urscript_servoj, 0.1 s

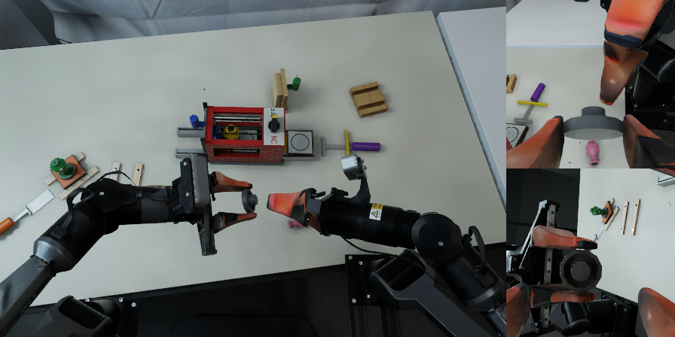R joints 25 39 -30 63 45 10, 133 -84 293, 38 85 -37, 1 -40 -92, 74. L joints -28 74 -43 -86 52 108, 153 -23 275, -1 -94 -34, -100 1 1, 40. Camera 6 -2 869, 32 -7 -94, -14 -99 2
servoj([0.4400, 0.6808, -0.5279, 1.0958, 0.7826, 0.1666]) # right
rq_move(67) # right
servoj([-0.4816, 1.2973, -0.7441, -1.5006, 0.9078, 1.8823]) # left
rq_move(154) # left

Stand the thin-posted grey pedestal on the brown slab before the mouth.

servoj([0.4607, 0.6681, -0.5288, 1.1051, 0.7729, 0.1943]) # right
rq_move(68) # right
rq_move(183) # left
